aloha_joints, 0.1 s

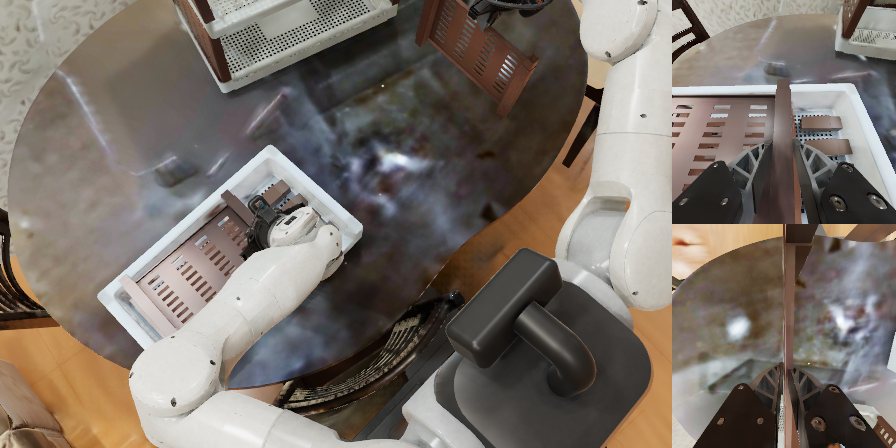R joints 37 -44 -92 -50 -76 -52 -49, 450 -548 253, 7 4 -100, 5 100 4, 3. L joints 9 -66 23 -98 -126 -7 64, 483 28 120, 62 -1 -78, 0 -100 0, 22. Camera 72 218 1209, 27 -26 -93, -70 -72 0
[0.156, -1.160, 0.406, -1.708, -2.206, -0.129, 1.125, 0.27, 0.644, -0.769, -1.598, -0.876, -1.318, -0.912, -0.852, 0.04]

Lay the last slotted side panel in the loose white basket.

[0.149, -1.143, 0.411, -1.720, -2.223, -0.145, 1.146, 0.00, 0.644, -0.769, -1.598, -0.876, -1.318, -0.912, -0.852, 0.00]
